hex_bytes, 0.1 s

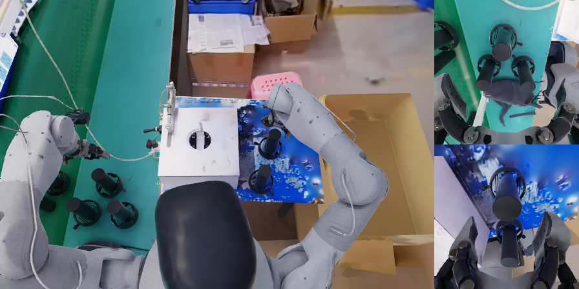R 211 973 546, 6 98 16, 94 0 -35, 81. L -423 876 392, 1 99 16, 100 -1 0, 126. Camera 1181, -1 90 44, 100 1 0

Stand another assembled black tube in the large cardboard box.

800800800800800800594800800800800800800000
